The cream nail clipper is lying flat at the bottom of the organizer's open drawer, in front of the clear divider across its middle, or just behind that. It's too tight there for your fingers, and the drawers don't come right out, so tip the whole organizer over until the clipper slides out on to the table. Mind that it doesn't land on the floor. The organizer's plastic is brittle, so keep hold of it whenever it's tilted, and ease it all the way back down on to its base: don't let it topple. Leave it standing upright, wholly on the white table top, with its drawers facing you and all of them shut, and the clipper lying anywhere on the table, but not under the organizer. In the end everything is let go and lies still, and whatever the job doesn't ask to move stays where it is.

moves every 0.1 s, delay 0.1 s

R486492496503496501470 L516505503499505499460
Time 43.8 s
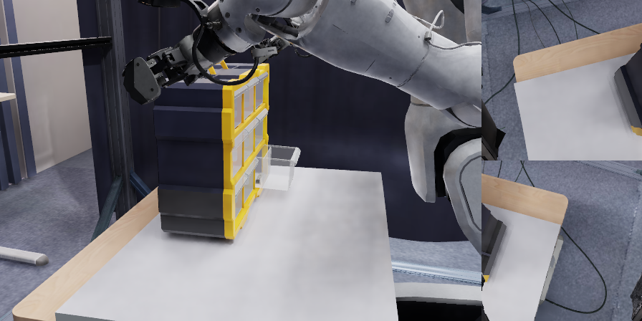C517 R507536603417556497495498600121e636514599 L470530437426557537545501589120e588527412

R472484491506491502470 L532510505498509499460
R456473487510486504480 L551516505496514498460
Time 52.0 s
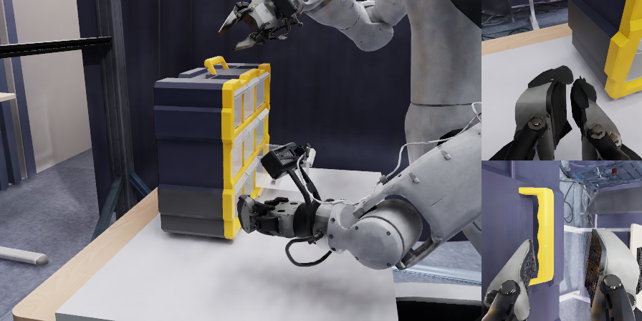C517 R494517513427546450441420513041e592512600 L504582443418510556556498583000e607519399

R500507496501500504500
R500507496501500503500
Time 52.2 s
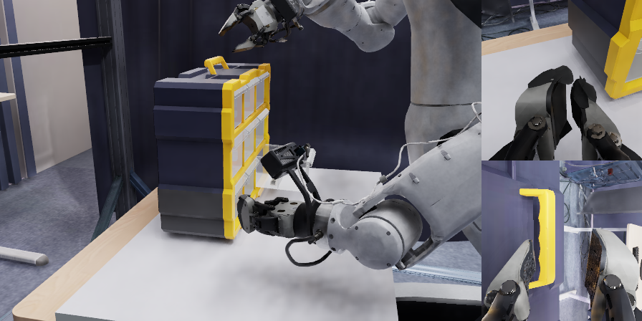C517 R493517512426544450443419513041e593512599 L504582443418510556556498583000e607519399

R500508497501500502500
R499507497501500503500
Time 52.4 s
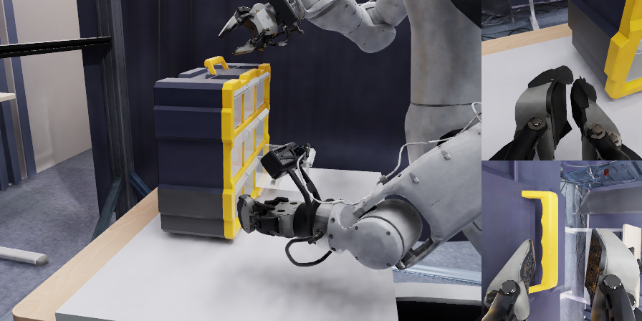C517 R493519512425543450445418512041e593513599 L504582443418510556556498583000e607519399

R500507496500500503500
R500508497
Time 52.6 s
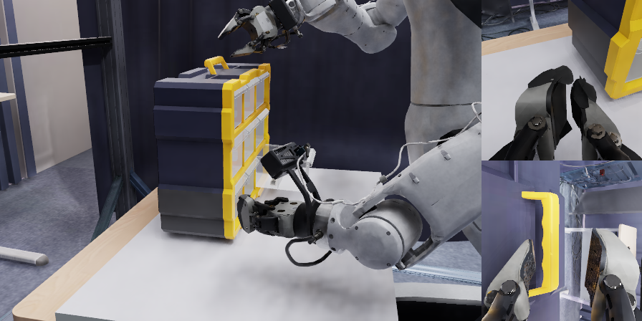C517 R493520511424541450447416512041e594513599 L504582443418510556556498583000e607519399

R500509498501500501500
R500507499
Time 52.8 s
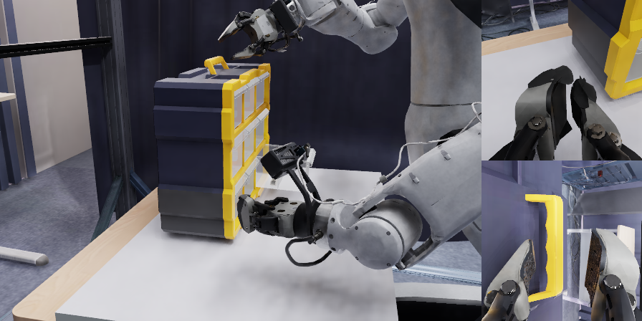C517 R493521511423541451448416512041e594513599 L504582443418510556556498583000e607519399

R501507498
R500507499
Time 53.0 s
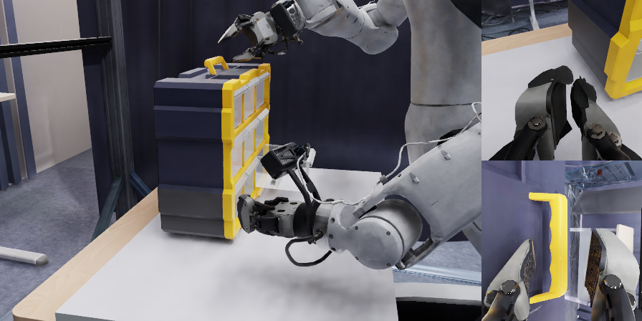C517 R493522511423541451448415511041e594514599 L504582443418510556556498583000e607519399

R500507499
R500507500
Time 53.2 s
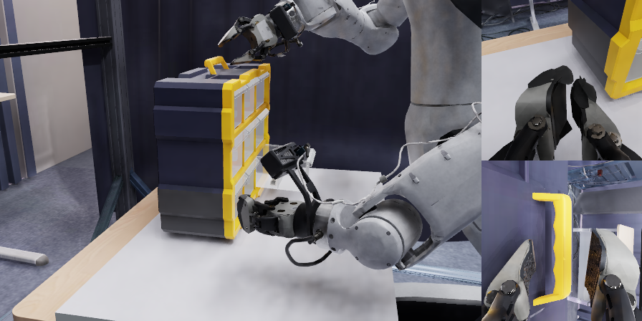C517 R493524511423541451448415511041e595514599 L504582443418510556556498583000e607519399

R500508499
R501508500
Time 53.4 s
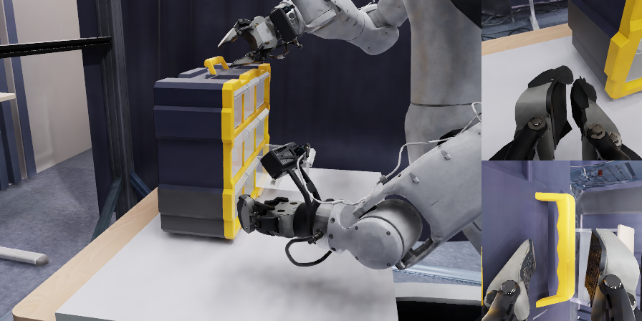C517 R493525511423541451448415511041e595514599 L504582443418510556556498583000e607519399

R501508500
R500508500
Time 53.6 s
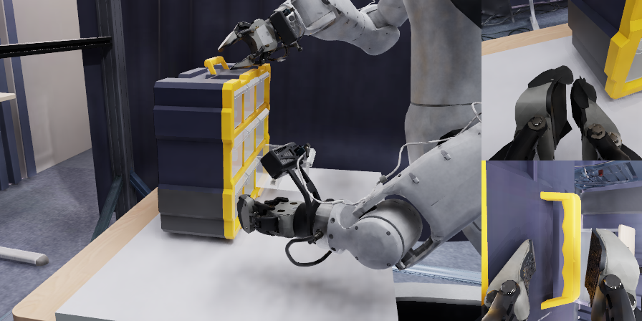C517 R493526511423540451448415512041e595514599 L504582443418510556556498583000e607519399

R500509500
R500500500500500500500
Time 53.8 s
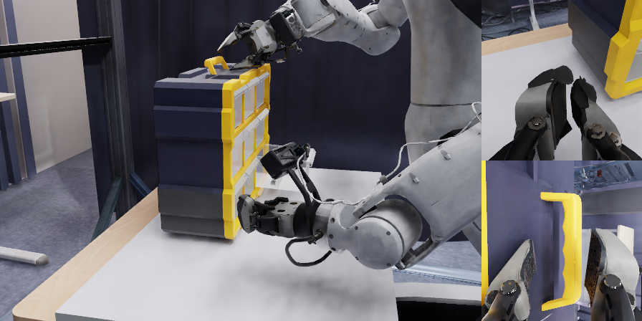C517 R492526511423539450449415512040e595514599 L504582443418510556556498583000e607519399

R500500500
hold
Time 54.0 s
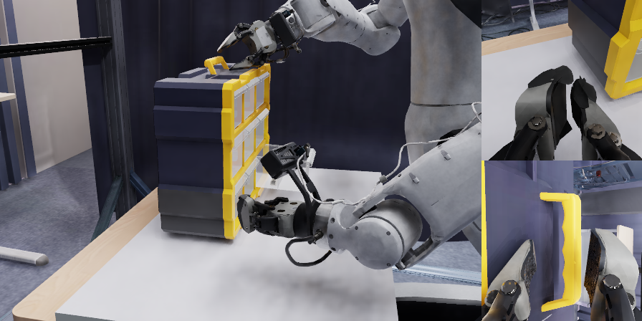C517 R492526511423540450449415512040e595514599 L504582443418510556556498583000e607519399

hold
hold
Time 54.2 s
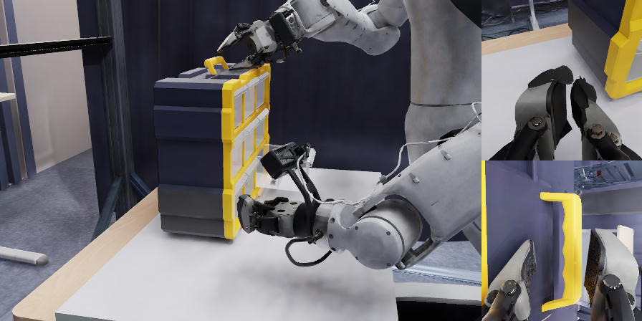C517 R492526511423540450449415512040e595514599 L504582443418510556556498583000e607519399

R497500501
R495499502
R494499503
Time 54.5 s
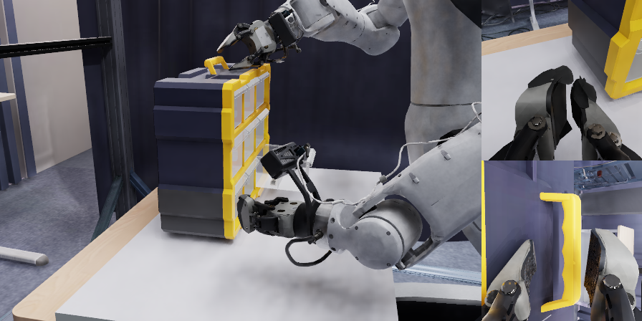C517 R491526511423540450448415512040e595514598 L504582443418510556556498583000e607519399

R493499502
R493499502
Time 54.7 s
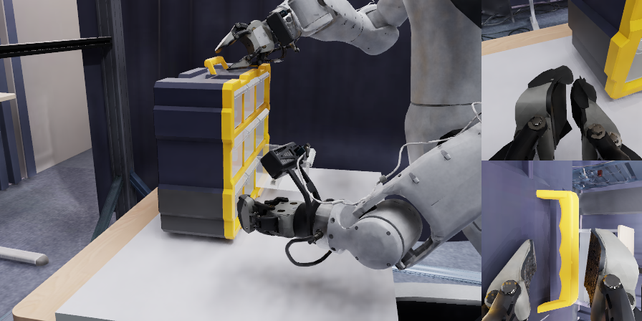C517 R490526511423540450448415512040e594514598 L504582443418510556556498583000e607519399

R494500501
R494500501
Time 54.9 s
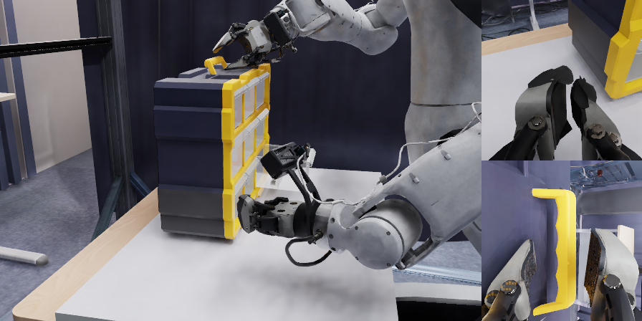C517 R489526512423540450448415512040e594514598 L504582443418510556556498583000e607519399

R493500502
R493501502
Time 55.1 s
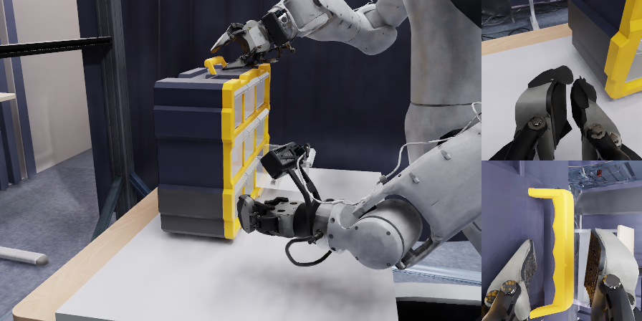C517 R488526512423540450448415512040e593514598 L504582443418510556556498583000e607519399

R500500500
R500500500
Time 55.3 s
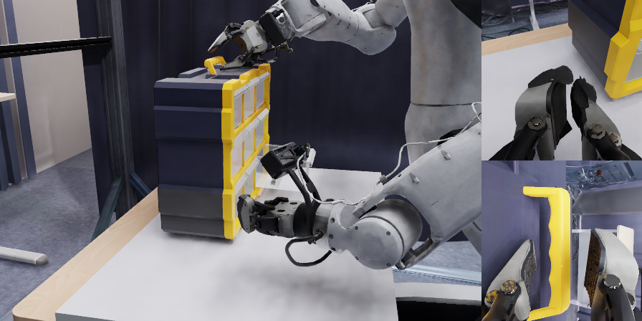C517 R487526512423540451448415512040e593514598 L504582443418510556556498583000e607519399

hold
hold
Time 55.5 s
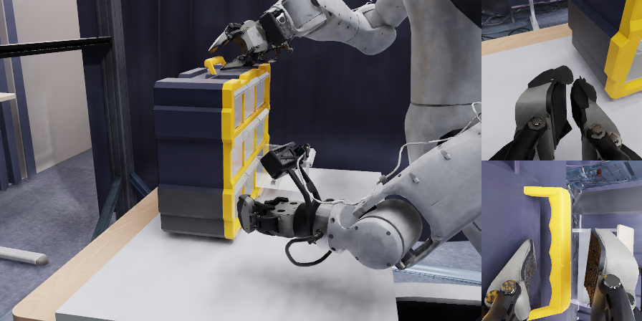C517 R487526512423540450448415512040e592514598 L504582443418510556556498583000e607519399

hold
R497500501
R494500502
R493500502
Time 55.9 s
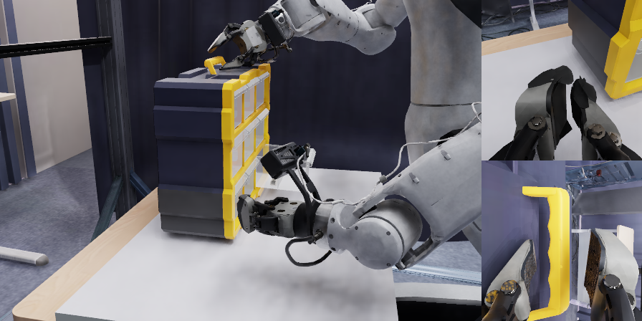C517 R486526512423540450448415512040e592514597 L504582443418510556556498583000e607519399

R493501502
R493501502
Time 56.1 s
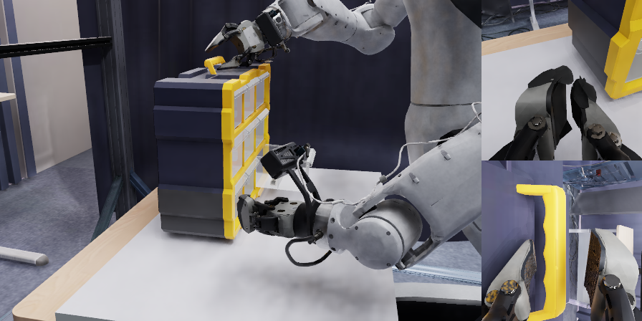C517 R485526512423540450449415512040e591513597 L504582443418510556556498583000e607519399

R493502502
R496502502
